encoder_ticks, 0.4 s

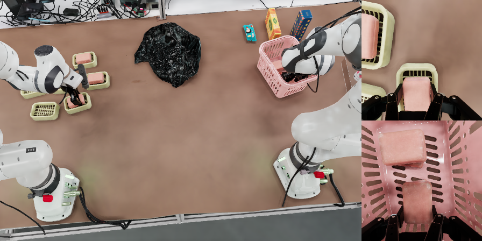R joints -21 4 9 -156 2 160 -22, 399 -602 50, 1 1 -100, 17 -99 -1, 54. L joints 6 8 -15 -152 7 159 61, 414 462 42, 0 0 -100, -97 -25 0, 58. Camera -288 -18 1116, 45 -2 -90, -8 -100 -2
1812,2095,2152,276,2068,3864,1801,54,2118,2133,1873,314,2122,3861,2737,58

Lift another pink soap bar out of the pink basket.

1812,2081,2153,277,2073,3850,1799,13,2120,2120,1868,312,2110,3850,2745,66
